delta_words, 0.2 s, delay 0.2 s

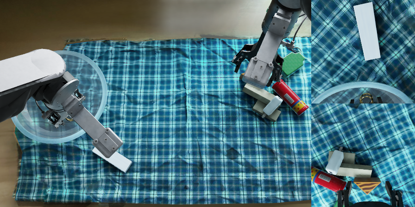R 179 825 366, -13 97 -22, -89 -1 46, 70. L -239 839 285, -13 98 12, -68 0 -73, 48. Camera 865, -5 94 34, 100 5 0

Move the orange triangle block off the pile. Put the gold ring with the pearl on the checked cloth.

R left 1 down 12 near 4 tipaway 0 close 26 L left 2 down 11 tipaway 0 close 27
